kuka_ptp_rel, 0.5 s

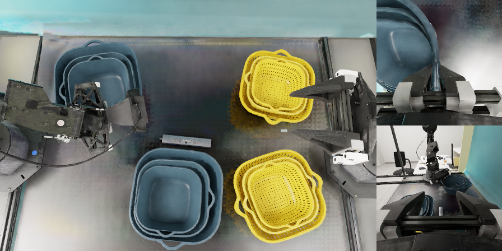R joints -4 -57 68 0 -10 1, 25 -183 306, 7 100 -4, 100 -7 0, 61. L joints 0 -6 42 25 60 -24, 79 210 96, 36 6 -93, -91 -19 -36, 8. Camera -129 12 716, 29 -2 -96, 2 -100 3

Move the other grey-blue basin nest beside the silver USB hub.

L: PTP_REL {A1 -0.14, A2 9.48, A3 -12.17, A4 0.15, A5 0.66, A6 5.21}
L: GRIP(0.0)
